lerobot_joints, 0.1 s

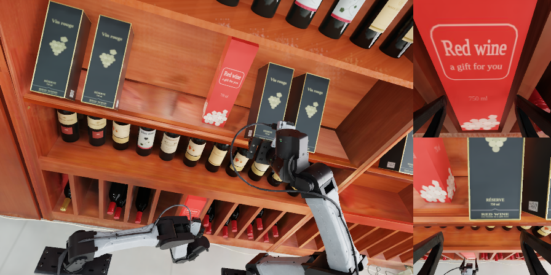R joints 39 67 101 -66 34 19, 268 -202 801, 90 1 -43, 1 -100 1, 97. L joints -70 186 103 51 -67 -29, 318 -108 146, 98 1 -21, 1 -100 0, 86. Camera -303 130 1324, 71 -18 -68, 2 -96 27
{"right_j1.pos": 39.1, "right_j2.pos": 67.3, "right_j3.pos": 101.3, "right_j4.pos": -65.7, "right_j5.pos": 34.3, "right_j6.pos": 18.9, "right_grip.pos": 99, "left_j1.pos": -69.6, "left_j2.pos": 185.7, "left_j3.pos": 102.8, "left_j4.pos": 51.4, "left_j5.pos": -66.6, "left_j6.pos": -29.2, "left_grip.pos": 88}

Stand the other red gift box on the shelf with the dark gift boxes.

{"right_j1.pos": 39.1, "right_j2.pos": 67.3, "right_j3.pos": 101.3, "right_j4.pos": -65.7, "right_j5.pos": 34.3, "right_j6.pos": 18.9, "right_grip.pos": 100, "left_j1.pos": -69.7, "left_j2.pos": 187.1, "left_j3.pos": 103.2, "left_j4.pos": 52.0, "left_j5.pos": -66.1, "left_j6.pos": -28.4, "left_grip.pos": 87}
